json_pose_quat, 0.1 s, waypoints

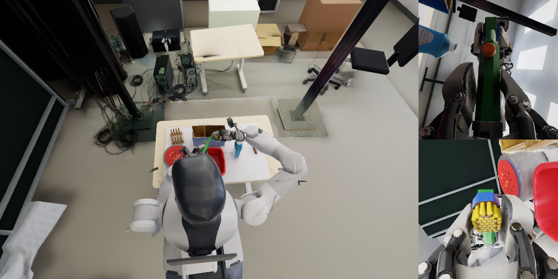R 483 -111 260, 26 91 -33, -21 -28 -94, 31. L 405 -38 255, 69 -72 2, 26 27 93, 28. Camera -118 -34 1294, 48 -3 -87, -7 -100 0
{"right": {"position": [0.483, -0.111, 0.260], "rotation": [0.575, -0.800, 0.164, -0.046], "gripper": 0.031}, "left": {"position": [0.405, -0.038, 0.255], "rotation": [0.700, 0.588, 0.381, 0.137], "gripper": 0.028}}

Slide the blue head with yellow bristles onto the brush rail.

{"right": {"position": [0.485, -0.112, 0.262], "rotation": [0.576, -0.799, 0.164, -0.050], "gripper": 0.000}, "left": {"position": [0.405, -0.038, 0.256], "rotation": [0.701, 0.586, 0.382, 0.140], "gripper": 0.000}}
